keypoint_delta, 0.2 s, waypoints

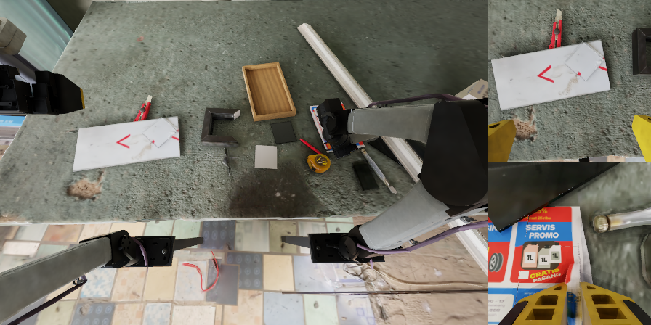R 377 547 292, 65 74 14, 21 0 -98, 8. L -357 245 226, -1 86 52, 100 0 2, 94. Camera 561, 1 92 39, 100 -1 0

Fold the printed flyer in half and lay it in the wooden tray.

R500504496498504488494503505
